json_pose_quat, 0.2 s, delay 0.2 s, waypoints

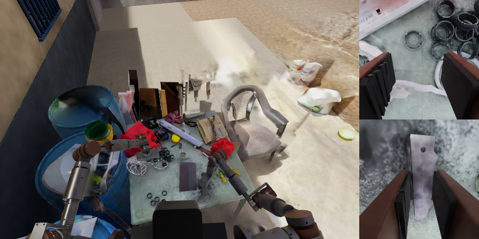R 437 -201 29, 0 0 -100, 75 -66 0, 18. L 605 201 97, 36 8 -93, 21 -98 0, 39. Camera -114 -10 1256, 68 -1 -73, -3 -100 -2
{"right": {"position": [0.437, -0.201, 0.029], "rotation": [0.001, 0.911, 0.412, -0.001], "gripper": 0.018}, "left": {"position": [0.605, 0.201, 0.097], "rotation": [0.022, -0.977, -0.103, -0.187], "gripper": 0.039}}

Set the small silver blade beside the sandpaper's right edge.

{"right": {"position": [0.447, -0.197, 0.055], "rotation": [0.000, 0.942, 0.336, 0.003], "gripper": 0.013}, "left": {"position": [0.524, 0.164, 0.117], "rotation": [0.021, -0.975, -0.106, -0.193], "gripper": 0.038}}
